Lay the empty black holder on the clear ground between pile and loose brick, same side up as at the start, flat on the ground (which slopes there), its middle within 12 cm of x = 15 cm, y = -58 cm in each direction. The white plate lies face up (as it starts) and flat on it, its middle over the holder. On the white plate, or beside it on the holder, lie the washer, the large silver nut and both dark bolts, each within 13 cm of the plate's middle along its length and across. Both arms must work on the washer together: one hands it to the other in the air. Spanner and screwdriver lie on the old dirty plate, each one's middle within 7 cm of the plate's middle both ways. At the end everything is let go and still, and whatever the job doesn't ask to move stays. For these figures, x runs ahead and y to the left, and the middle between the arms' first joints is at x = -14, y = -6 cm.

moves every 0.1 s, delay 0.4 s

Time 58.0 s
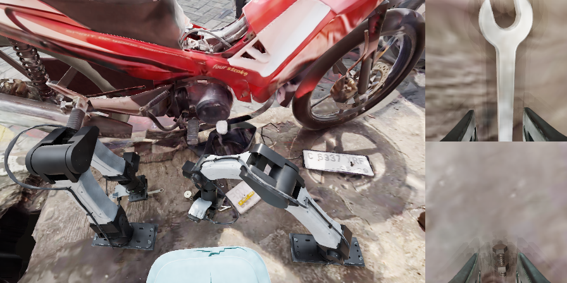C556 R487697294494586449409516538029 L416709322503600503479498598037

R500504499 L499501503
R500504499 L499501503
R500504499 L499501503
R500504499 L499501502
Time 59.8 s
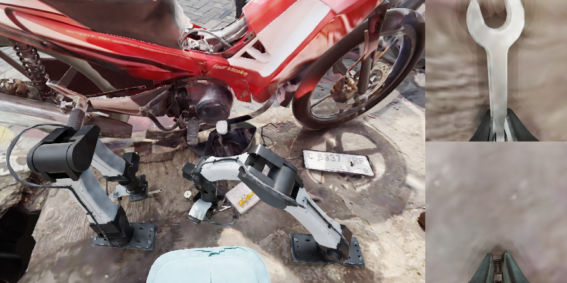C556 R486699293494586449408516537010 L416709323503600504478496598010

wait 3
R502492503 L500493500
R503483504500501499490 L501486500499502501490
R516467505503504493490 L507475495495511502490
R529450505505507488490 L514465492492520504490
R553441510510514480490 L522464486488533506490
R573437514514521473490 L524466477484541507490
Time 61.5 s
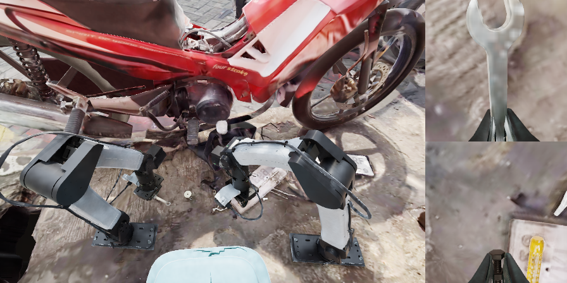C556 R522680301510590458445540573010 L431694315490598486549517585010

R573496542510550487490 L534475494488551507490
R572498543511549488490 L542475497489552505490
R574501542513549488490 L556476500490550500490
R576503543514549488490 L565477502490549497490
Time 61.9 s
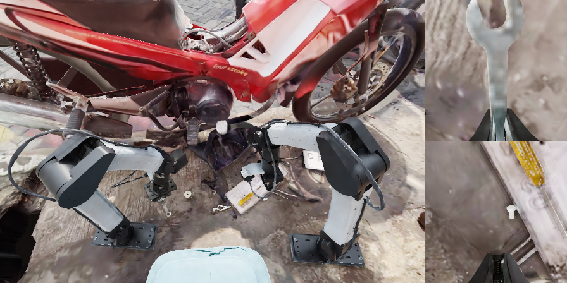C556 R547679316504591459498541591010 L441688310475595484583530546010

R579506544516549487490 L573480505490544492490
R582508546516548487490 L578484507489539489490
R582511546517545486490 L580489509488534486490
R581512546517543485490 L581493510487531484490
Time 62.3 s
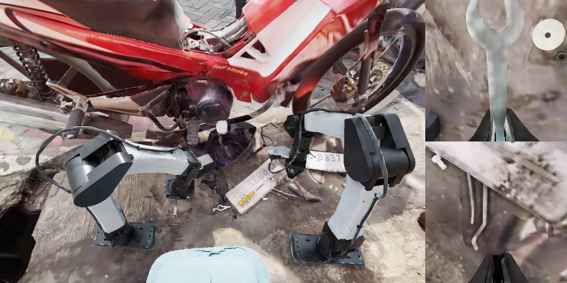C556 R570681328492593465550534580010 L460683310469595492595531495010

R577512541517539485490 L578497512487528482490
R575510539517536485490 L576499513487526481490
R571510535517533485490 L570502515488523480490
R568509533517530485490 L566505517489521480490
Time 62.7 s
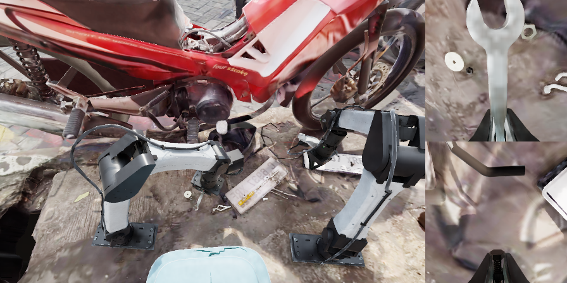C556 R595685339487597482586520547010 L487680314480598495589516457010

R562510529516526486490 L557508520491518480490
R559510527515524486490 L553510522492516480490
R552512524513520487490 L546513519493515481490
R546512521512516488490 L544514518495513481490
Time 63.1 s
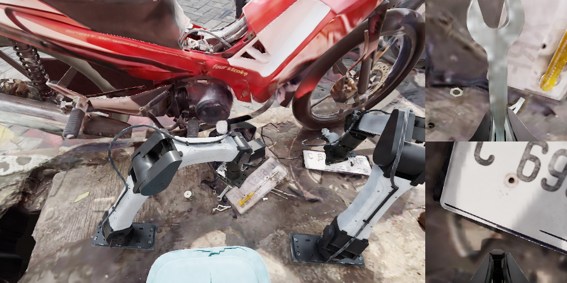C556 R615691346492600497599508515010 L512682320497599488577494436010

R537512517510512489490 L536516513496511484490
R531510514509509490490 L532516511497509485490
R524507510506507491490 L526514507498507488490
R518506506504505493490 L522512505498505489490
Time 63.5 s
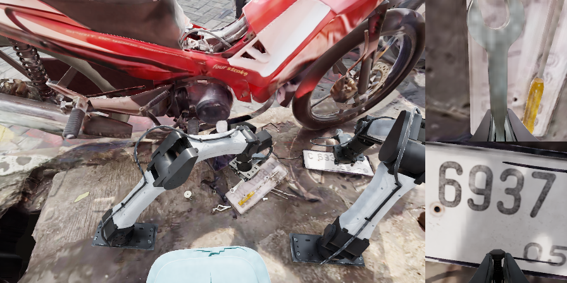C556 R628697349499600507600501494010 L526688327511597480565478427010

R515503504503504494490 L518507503499503491490
R514500503503504494490 L516503503499502492490
R513499502502504494490 L514498503500502493490
R512499501502504495490 L512497503500501494490
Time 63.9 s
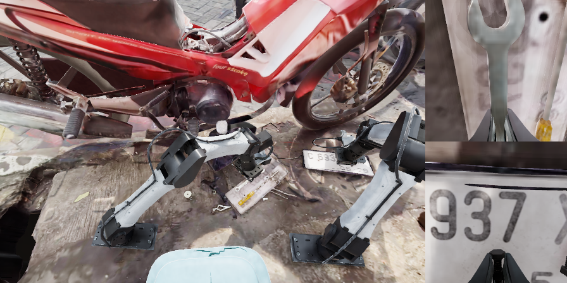C556 R633702352503599512599498487010 L532696330518596476557470424010

R512499501502504495490 L511496502499501495490
R512499501502504495490 L510496502499501495490
R512499501502504495490 L510496501499501496490
R512499501502504495490 L509495501499501496490
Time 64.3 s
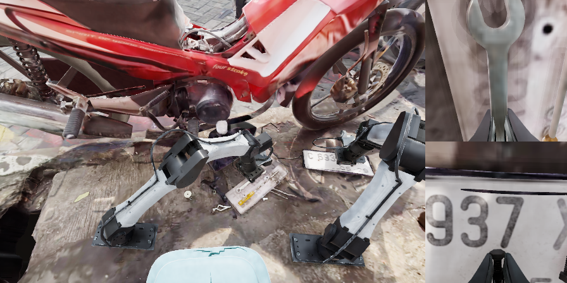C556 R634703352504599513599498487010 L533699330520595476555469423010

R512499501502503495490 L509495502499501496490
R511499501501503495490 L508495501499501496490
R511499501501503495490 L508495501499501496490
R511499501501503495490 L508495501499501496490
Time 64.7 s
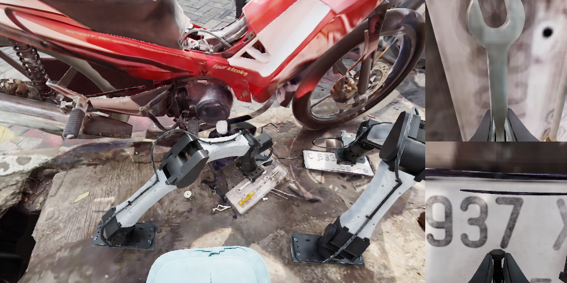C556 R634703352504599513599498487010 L534699330520595476555468423010

R510499500501503496490 L508495501499501496490
R509499499501502496490 L508495501499501496490
R509499499501502496490 L508495501499501496490
R509499499501502496490 L508495501499501496490
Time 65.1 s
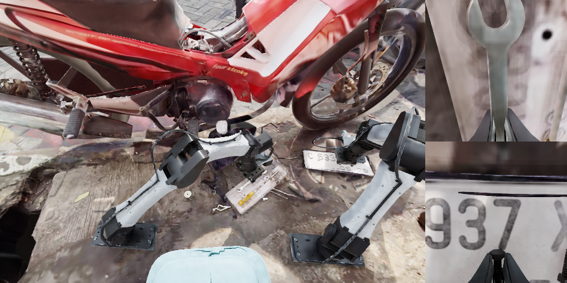C556 R634703353505599514599497486010 L534699331521595476555468423010

R509499499500502496490 L507495501499500496490
R509499499500502496490 L505496501
R509499499501502496490 L503498501
R509499499501502496490 L502498501
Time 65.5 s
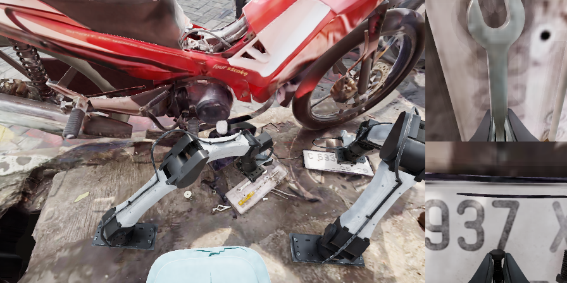C556 R635703353505599514599497486010 L534699331521595476554468422010

R509499499501502496490 L502498501
R509499499501502496490 L502499501
R509499499500502496490 L502499501
R509499499500502496490 L502499501
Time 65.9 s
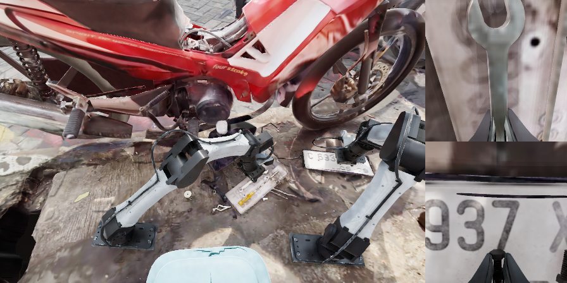C556 R635703353505599514599497486010 L535698330523594475553466423010

R509499499501502496490 L502499501
R509499499501502496490 L501499501
R508499499501502496490 L501499501
R509499499500502496490
R509499499500502496490
R509499499500502496490
R509499499501502496524 L500499500500500500519
R509499499501502496524 L500499500500500500519
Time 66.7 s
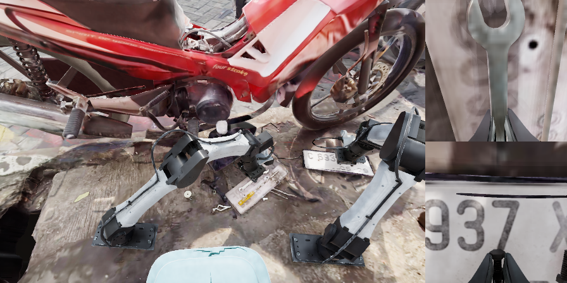C556 R635703353505599514599497486010 L536698331524594475553466423010

R509499499500502496519 L500499500500500500516
R509499498500502496500
R509499498499502496500
R509499498499502496500
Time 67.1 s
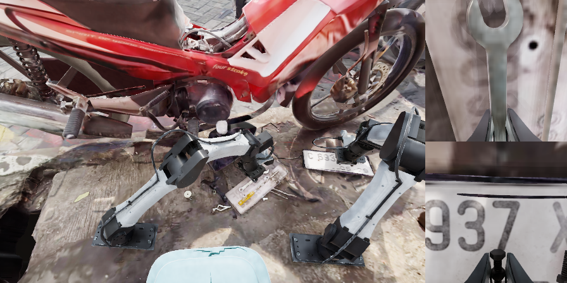C556 R635703353505599515599497486023 L536698331524594475553466423020

R510499498499502496500
R510498498500503496500
R505486497499502496500 L498491500501501501500
R501474496498501496500 L496483500
R478459491496497497500 L483469491505508504500
R457444487494494498500 L471456483509515506500
R436441486494489499500 L448449471515525508500
R425448485494486499500 L434448464520533508500
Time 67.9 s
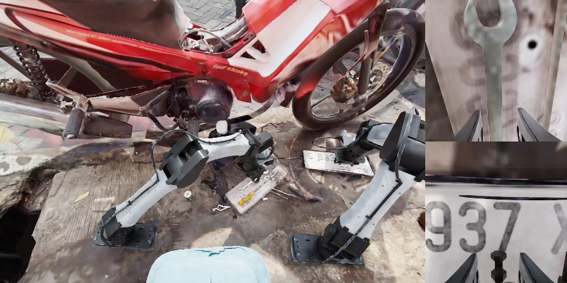C556 R634703353505599515599497486033 L536698330524594474553465423028

R421463476492485500500 L423460463521538507500
R421473468491484500500 L420471470522539505500
R422477469493482499500 L418482482521536501500
R423477473497481499500 L417486488520534498500
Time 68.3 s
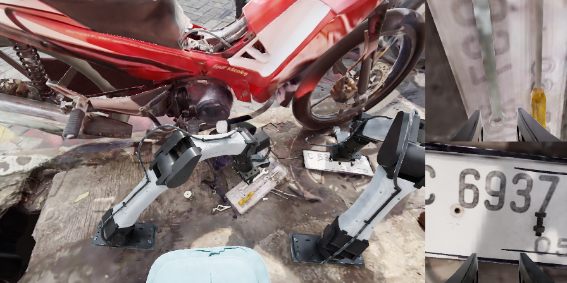C556 R620691350503599510600497496033 L524689325514596477545473415028

R423478478501479500500 L418491496517530492500
R423480481504479501500 L420496502515527488500
R422483484506478502500 L425511508510522484500
R419485487508478505500 L431523509505520482500
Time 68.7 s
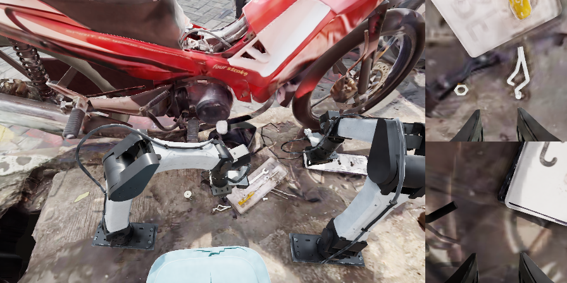C556 R591685342499600500598501519033 L495681311501599488512488401028

R417487490510479507500 L451528510498516479500
R416488493512479509500 L467527510494513476500
R414489495514481511500 L487518511494511474500
R412490496514482512500 L495515508495509475500
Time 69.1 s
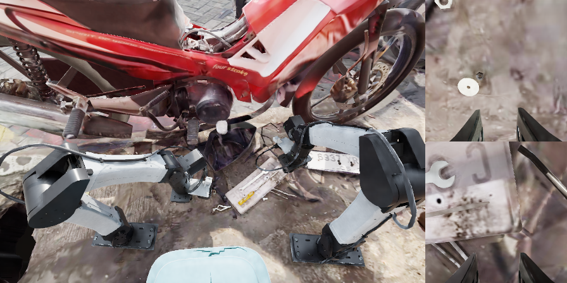C556 R567682336498600500590502543033 L468680309507600496492497400028

R413493496514484513500 L501509502497508479500
R413496497513485513500 L503505498498506483500
R419498498513488514500 L505501495499506488500
R424499500512490514500 L505500492499505492500
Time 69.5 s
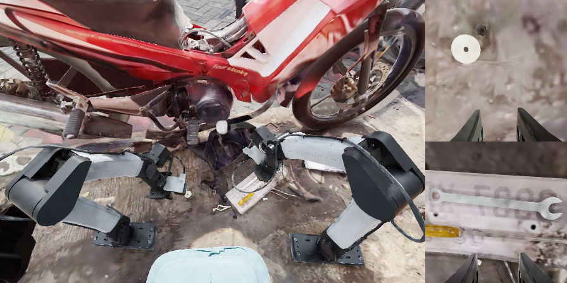C556 R537682328491600504572504569033 L450690315527596488489491401028

R434502501511493514500 L504500490498504495500
R440504503510495513500 L503500490498502497500
R452506506509497512500 L502501490497501498500
R459506509508499510500 L501501490497501498500
